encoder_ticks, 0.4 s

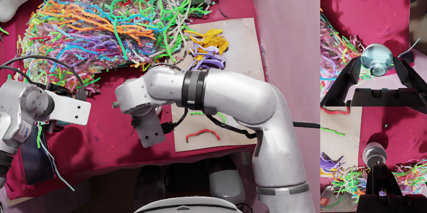R joints -102 -16 83 19 -7 -27 72, 246 72 124, 6 8 -100, -24 97 7, 2. L joints -101 92 -101 -7 -11 5 -73, 253 257 133, -1 1 -100, -96 29 1, 67. Camera 156 -17 718, 14 8 -99, -10 -99 -10
885,1871,2987,2260,1969,1736,2863,2,897,3095,894,1970,1926,2101,1217,67

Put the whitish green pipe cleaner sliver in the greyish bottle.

881,1877,2987,2297,1949,1748,2846,0,897,3095,894,1970,1926,2101,1217,55
